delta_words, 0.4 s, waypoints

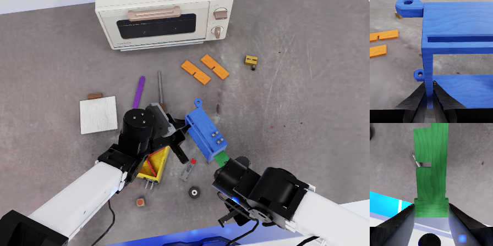R 149 669 52, 8 99 8, 85 -11 51, 37. L 7 687 248, 71 49 50, 55 5 -83, 6. Camera 764, 0 94 34, 100 0 0

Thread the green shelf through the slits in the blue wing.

R left 18 up 9 away 26 tipaway 4 ccw 1 tipleft 3 close 12 L right 20 down 3 near 22 tipnear 2 cw 5 tipright 1 close 6
